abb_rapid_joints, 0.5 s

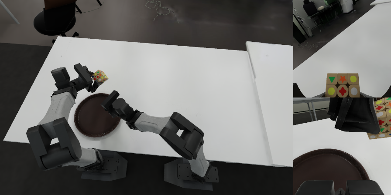R joints 60 120 70 29 0 1, 288 241 66, 48 80 -36, 86 -51 -1, 0. L joints 25 88 55 -3 57 52, 408 303 161, 76 -57 -32, -65 -68 -33, 52. Camera -22 20 820, 46 2 -89, 8 -100 2
T_ROB_R: MoveAbsJ [59.8,120.1,70.3,28.9,0.2,0.5], vmax, fine, tool0;
T_ROB_R: g_MoveTo 0.0;
T_ROB_L: MoveAbsJ [25.0,88.2,55.5,-3.3,56.5,51.6], vmax, fine, tool0;
T_ROB_L: g_MoveTo 52.5;

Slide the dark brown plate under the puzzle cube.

T_ROB_R: MoveAbsJ [60.1,121.5,70.5,28.7,-0.1,0.0], vmax, fine, tool0;
T_ROB_L: MoveAbsJ [25.2,86.7,55.7,-2.6,56.1,51.5], vmax, fine, tool0;
T_ROB_L: g_MoveTo 12.1;
